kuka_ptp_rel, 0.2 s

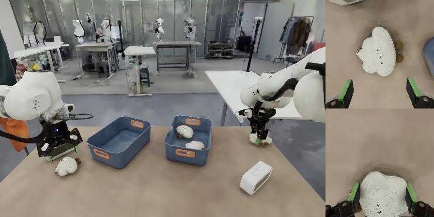R joints -1 33 -8 -91 5 124 -96, 685 -511 18, -1 0 -100, 100 -7 -1, 68. L joints -52 -11 46 -137 10 129 -50, 471 356 83, 0 0 -100, 61 -79 0, 82. Camera -89 -43 568, 90 1 -44, 1 -100 -1

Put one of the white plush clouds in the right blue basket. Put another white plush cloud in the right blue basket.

R: GRIP(27.3)
L: PTP_REL {A1 -0.05, A2 0.24, A3 0.09, A4 -0.16, A5 -0.11, A6 0.35, A7 0.08}
